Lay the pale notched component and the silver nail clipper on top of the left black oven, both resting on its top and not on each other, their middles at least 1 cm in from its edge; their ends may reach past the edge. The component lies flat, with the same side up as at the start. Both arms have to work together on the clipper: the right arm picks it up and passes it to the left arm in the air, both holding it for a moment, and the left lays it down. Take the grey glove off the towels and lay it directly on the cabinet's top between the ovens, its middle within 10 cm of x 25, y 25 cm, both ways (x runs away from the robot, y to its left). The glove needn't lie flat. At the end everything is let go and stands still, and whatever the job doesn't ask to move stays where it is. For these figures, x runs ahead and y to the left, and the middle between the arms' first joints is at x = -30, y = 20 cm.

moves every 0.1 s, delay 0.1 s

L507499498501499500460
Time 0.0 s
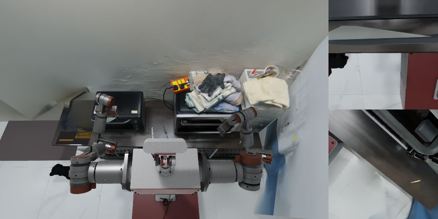C560 R605810390499597525576485563084e641798333 L393820412499600502600501498084e386798350

R502501499 L512501495500499501460
R502501499 L527500492501498500476
L538499489502497500493
L550498485503496500495
L558497484504495500500
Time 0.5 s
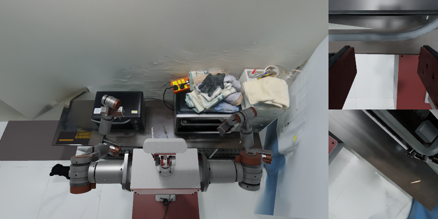C560 R605810390498597525576485564084e641798333 L407818409500600506600500501045e395800349

L561499484504496500500
L560501485504496500500
L556511488504497500500e521507486
L553520490504498500500e511508485
L548533494504499501500
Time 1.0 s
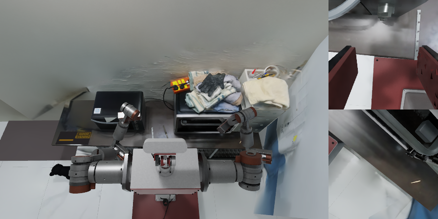C560 R605810390498597525576485564084e641798333 L439819403500599516600499509044e413803343

L545542497504500501500
L541547498503500502500
L540549498503500502500e495507489
L532553498503500501500e487506492
L522557498
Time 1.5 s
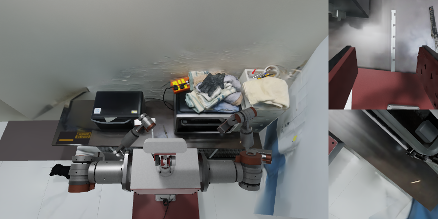C560 R605810390498597525576485564084e641798333 L463840404499597523600498509044e416808335

L513562497
L507565497500500501500
L503558497e489505493
L501551497e490503497
L499536498
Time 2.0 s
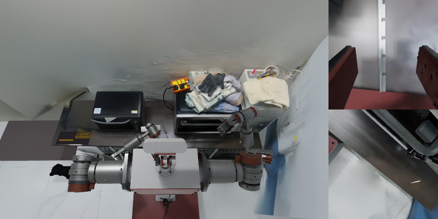C560 R605810390498597525576485564084e641798333 L470870404499597525600498509044e413811330

L498524497
L498513497
L497506497
L497503497
L497503497
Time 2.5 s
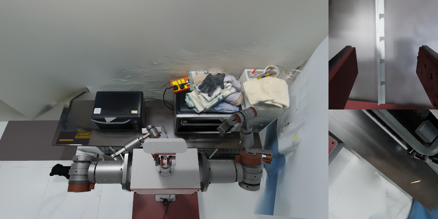C560 R605810390498597525576485564084e641798333 L470878404499597524600499509044e412811330

L497503498
L498502499
L499501499
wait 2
L499505500498500500493
L499510500496500500493
L498521500491500499500
L498530500487500499500
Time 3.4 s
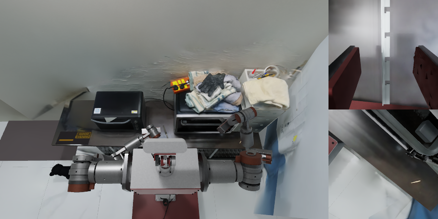C560 R605810390498597525576485564084e641798333 L469882403498598519600500509038e412810331

L498532501488499499500e503486528
L498532501489499498500e502484530
L497525502493500499500
L499517502497500500500
L502510501
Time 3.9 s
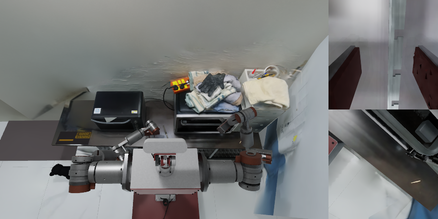C560 R605810390498597525576485564084e641798333 L467898403500600501599500510038e414804342

L501506501
L501503500e495497507
L500501500e494497506
hold
hold
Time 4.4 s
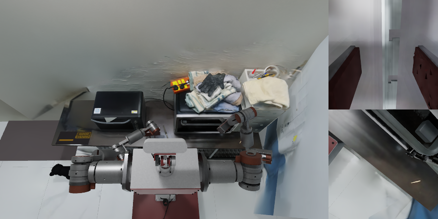C560 R605810390498597525576485564084e641798333 L469900403500600500600500510038e415803344

hold
L500501500
L500503500
L500502500500500500462
L501500500500500500462
L500500500500500500481
L500500500500500500490
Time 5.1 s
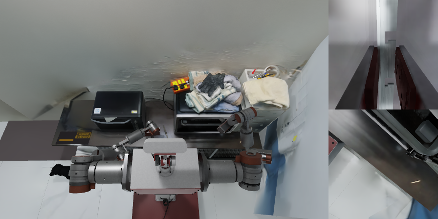C560 R605810390498597525576485564084e641798333 L468901403500600500600500510011e415803344

L500500500500500500490
L500500500500500500490
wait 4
R495500499500501501467 L500496500
R491500499500502501467 L500492500
R480501499501504502485 L500479499
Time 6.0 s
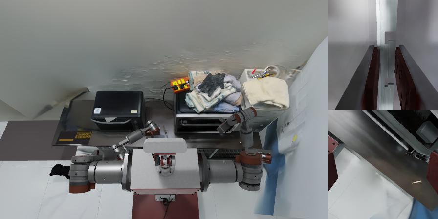C560 R604810390498597525577485563061e639799333 L469900403501600501600499510011e414803344

R472502498501505503500 L500467499
R461503497501506504500e479506508 L499454499
R453503497502508505500e474507509 L499445499
R449502497502508506500 L499440498
R447503497502509506500 L500437498
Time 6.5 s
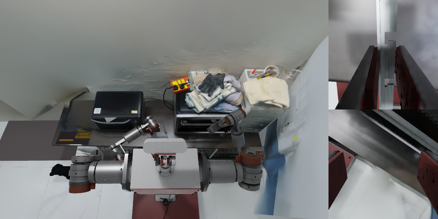C560 R585811389495596527585490552052e627803336 L468877402501600501600499510011e410803345

R446503497502509506500 L500436498e497491514
R447503496502509506500 L500436499e499489517
R447503496502509506500e463506501 L496439501
R446503496502509506500e464505500 L493441503
R448506497502508506500 L484446511
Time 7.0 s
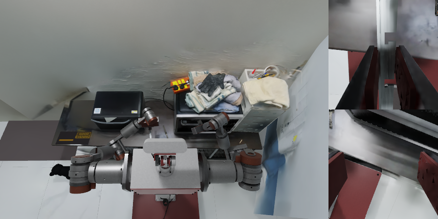C560 R558813387489594532594499535052e606807337 L467844402500600500600500510011e409798352

R449509498503507506500 L475452517
R452516498504504504500 L464458523e476479526
R454520499505502503500 L457463528e469477526
R457526501506500503500 L452471532
R459531503507498503500 L452477533
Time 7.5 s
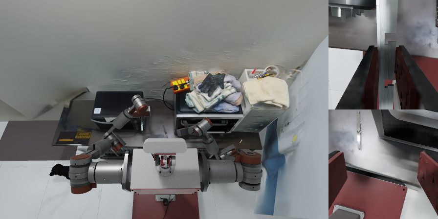C560 R532820387485590541596505526052e592811330 L450822412500600501600499509011e401789363

R461534503507497502500 L451487536
R460534502507497502500 L451495539
R462534503507497502500 L450501540
R463535504506497501500 L449503541
R470538505505498501500 L449504540
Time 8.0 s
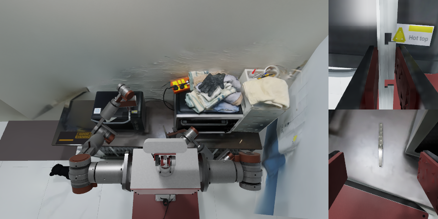C560 R511838389479583551595505531052e591815318 L424818432500600500600500509011e385778371

R476540506505498501500 L450504539
R486544508503499501500 L456508534
R493546510 L462512529
R499547510 L473516519
R501547511 L482518512
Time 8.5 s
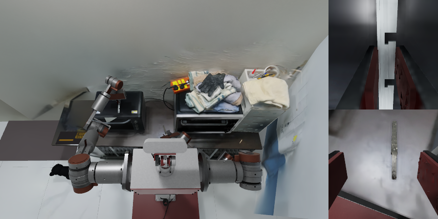C560 R502860393476580556594505533052e591816314 L402823449500600501600500509011e376769375

R503540510 L491517507
R502532508 L495514503
R501521505 L498508501
R501513503 L499505500
R500506502 L500502500
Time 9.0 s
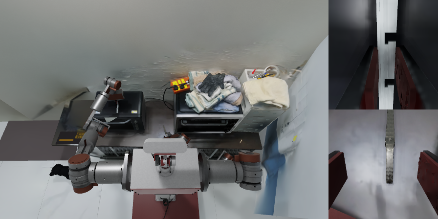C560 R503878397476580555594505533052e592817314 L398829452501600501600499510011e375768375

hold
hold
hold
R500503502501499500483 L500500500500500500524
R500507504501499500483 L500500500500500500524
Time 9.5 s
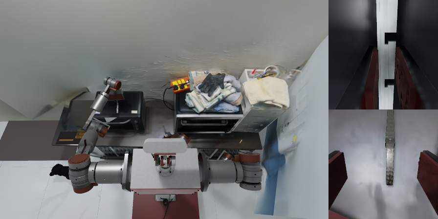C560 R503879398476580555594505533047e592816315 L398830452501600501600499510016e375769375

R499514509500499500493 L500500500500500500513
R499519513
R498523515500499500500 L500496500
R498526515 L500492500
R498523512500498500500 L503484498
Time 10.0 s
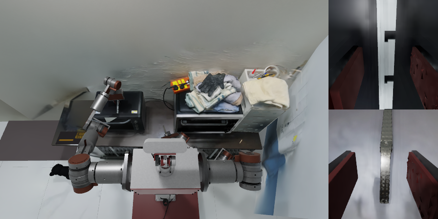C560 R503888404475580555594505534036e590816318 L398829452500600501600500510034e375768375

R498519508 L505476497
R499515504 L508473496
R500511501e493501495 L509473494
R500507500e494501494 L508480495
R499505499 L506487496
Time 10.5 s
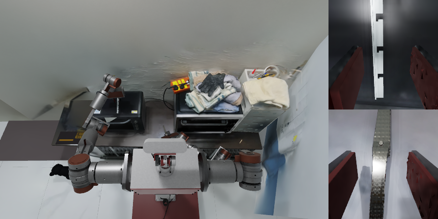C560 R502896407474579555593505536036e587815320 L400817450500600501600500510034e375766376

R499502499 L503494498
L501498500
hold
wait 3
R500502500
R500504500
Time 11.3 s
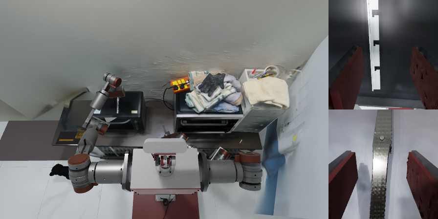C560 R502897407474579555593505536036e587815319 L401815449500600501600500509034e375765376

R500503500500500500464
R500500500500500500464
R500499500500500500483
R500500500500500500490
R500500500500500500490
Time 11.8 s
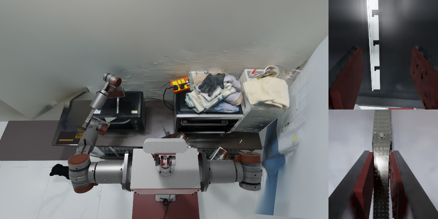C560 R502898407474579555593505536010e586815319 L402815449500600501600500509034e375766377

R500500500500500500490
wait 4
R499497499 L505499497499498499508
R499493498 L509498494499496499508
R496482497500498500490 L518496489498492499500
R494472496500497500490 L526494484496488499500
R491460495500495500490 L537492479495485498500
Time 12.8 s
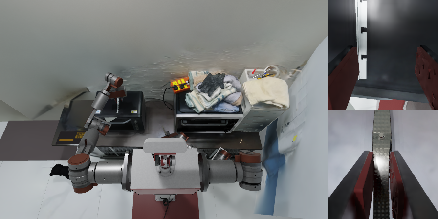C560 R501893405474580555592505538010e588815320 L407813446502600498598499520041e379767377

R489451494500492500490 L544490475495482497500
R487445494500490500490 L547490472494481496500
R486442496500489500490 L547490472494481496500
R484440497500488501490 L547490472494481497500
R484440497500488501490 L548490472494481497500
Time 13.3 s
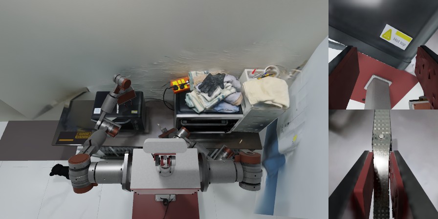C560 R495869402466580550586504552010e592814324 L428808433509599490586497550041e393772376

R485440497500488500490e494491523 L548492472495483497500
R485439497501487500490e490489525 L549495472496485498500
R483439498501486500490 L548498473498487498500
R484440500501486499490 L547501474499489499500e522511489
R486446501501487499490 L540503478499492499500e510507493
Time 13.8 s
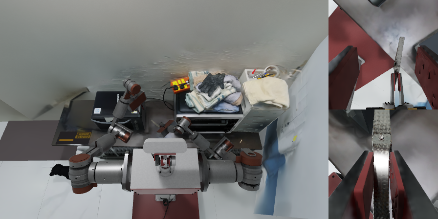C560 R486834400454580539569503573010e589807339 L455805418517598487564499577041e414779370

R488454501501488500490 L533503483500495499500
R492468501501492500490 L522502489500497500500
R495480500501495500490 L514502492500498500500e495499502
R497491500 L507501496e490498504
R499497500
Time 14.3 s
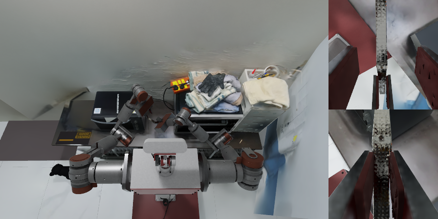C560 R482817400449580533556502583010e585800351 L468806411519597487557500582041e418782368

hold
hold
L500503500500500500495
L501507499500500500495
L502515497e485504500
L503522496e481506499
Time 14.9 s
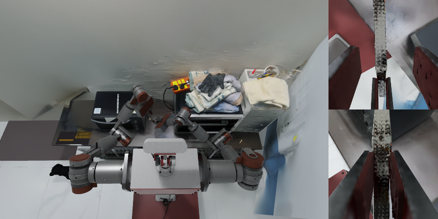C560 R482817400449580533556502583010e585799351 L469808410519597488557499582038e416782367

L501524496
L503524495
L502517496
L501511497e488500502
L500505499500500500462e488497504
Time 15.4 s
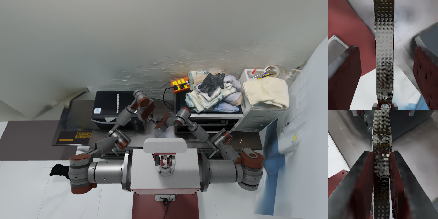C560 R482817400449580533556502583010e585799351 L470818408519597487557499582038e411786365

L499501500500500500462
L500500500500500500481
L500500500500500500489
L500500500500500500489
L500500500500500500489
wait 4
R500500500500500500532
R500500500500500500532
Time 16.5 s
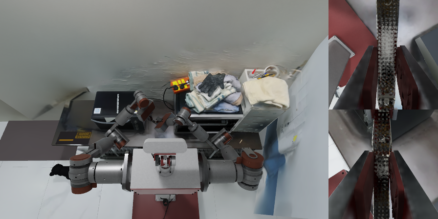C560 R482817400449580533556502583016e585799351 L470819408519597487557500582012e408786366

R500500500500500500519
hold
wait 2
R503495498 L497500502
R506491496 L495500504
R514479495500502500500 L489500509
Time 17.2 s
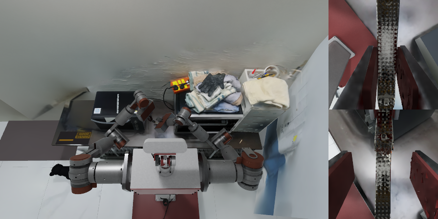C560 R482815399449580533556501583041e585799352 L470819408519597487557499582013e407785366

R521470493500503500500 L483500512e482492508
R530460496501507500500 L475500519e476489510
R537453498501511501500 L469500525
R541449502502514501500 L463500531
R543448505503516501500 L459500535
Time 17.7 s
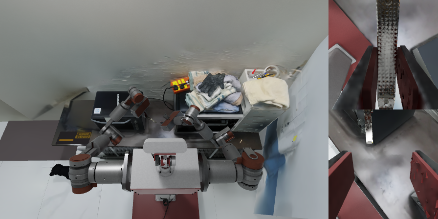C560 R497796397453579540566502575041e587795357 L458819418519597487558499582013e398781370

R544448508503517501500 L455499539
R546450510503516501500 L453499542
R548455514503514501510e498480518 L455501542
R551461518503512501510e504481516 L457502540
R554467523502511502500 L463506533
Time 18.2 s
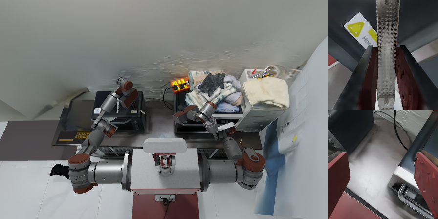C560 R522770403466576555585500553049e587784368 L434821438519597487558500582013e388770377

R556470527503510502500 L468511527
R557472528503509501500 L478515518
R558473528503509501500 L486517511
R559476528503509501500 L493514505
R559479528502508501500 L497511502
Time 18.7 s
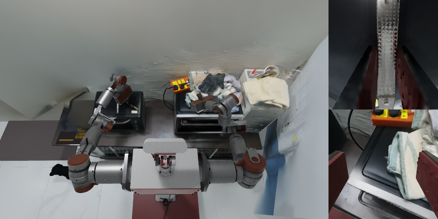C560 R551755417474572564593500538050e601776374 L422827449519597487557500582013e385762381

R559484527501507501500e534493499 L499507501
R559489527501507501500e533497495 L499504500
R559494527501506500500 L500502500
R560496526500505500500 Le504503499
R553497523500505500500
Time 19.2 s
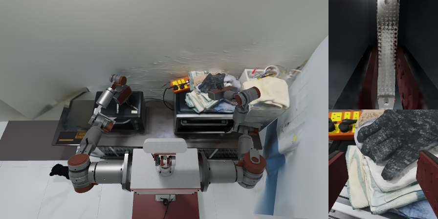C560 R582748432481570569596500527050e619772374 L421830450519597488557499582013e385762381

R545497520500505500500
R531499513
R520499508
R509500504e498502500
R503500501e494502501
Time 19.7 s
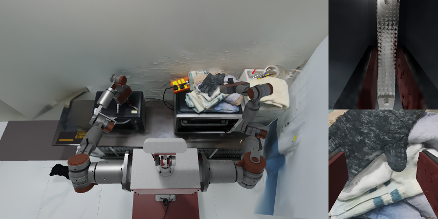C560 R600747440485570570598500522050e630771371 L421830450519597488557499582013e386763380

hold
hold
hold
R501502501 L500500500500500500523
R501505501 L500500500500500500523
R503509503499499500500 L500500500500500500512
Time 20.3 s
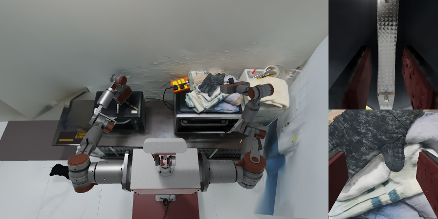C560 R600748440485570569598500522050e629772370 L421830450519597488557499582028e386763380

R504513504498498500500
R506519505498497500500 L500496500
R507522506498497499500 L500491500
R507523507498497499500e499514489 L497481496
R506522507498497500500e498513490 L494472492
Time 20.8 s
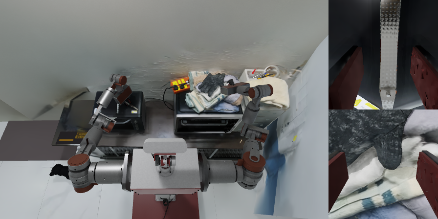C560 R603756443482572567596499526050e631776366 L421827449519597488557499582034e385763380

R504520508 L488466483
R502518508499499500500 L484462476
R500513507 L481466473
R499509506 L481469474
R499505505 L487478481
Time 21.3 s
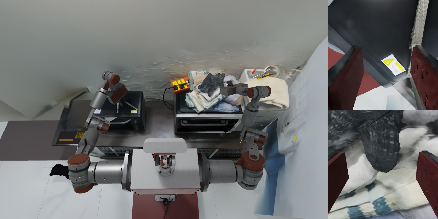C560 R604765447480574565596500529050e630781362 L414809438519597488557499582035e377765377

R500504503 L492487488
R500502501 L496494494
L499499498e503503499
Le504502500
hold
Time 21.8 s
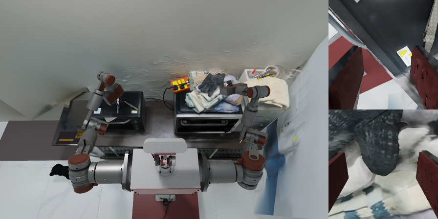C560 R604766448480574565596500529050e630782362 L411804434519597488557499582035e373767375

hold
hold
R500501501500500500495
R499502503500500500495
R498505505
R498508507
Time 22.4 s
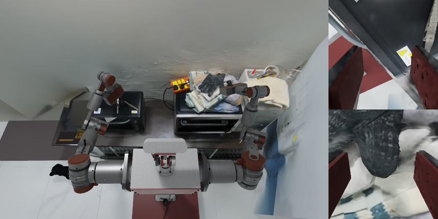C560 R604767449480574565596500529046e630782362 L411804434519597488557499582035e374767375

R498509508
R497509508
R498506505
R499504503
R499502502500500500495
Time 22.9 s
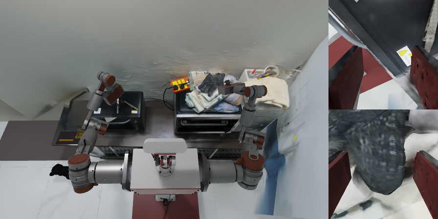C560 R603770452480573565596500529046e629783361 L411804434519597488557499582035e374767375

R500501501500500500495
R500501501500499500494
R499501501500499500494
R499501500500500500494
R499501500500500500494
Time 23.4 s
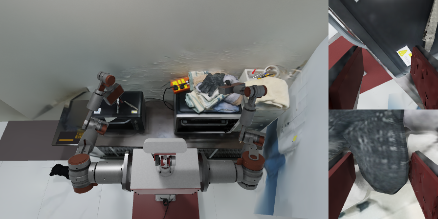C560 R603771452481573565596500528038e629783361 L411804434519597488557499582035e374767375

R499501500500500500494
R498500500500499500494
R498500500500499500494
R498501500500500500494
R498501499500500500494
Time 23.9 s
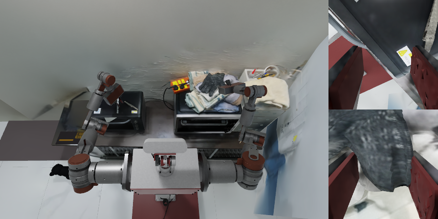C560 R604771453481573565596500528034e629783361 L411804434519597488557499582035e374767375

R498500499499499500507
hold
hold
hold
hold
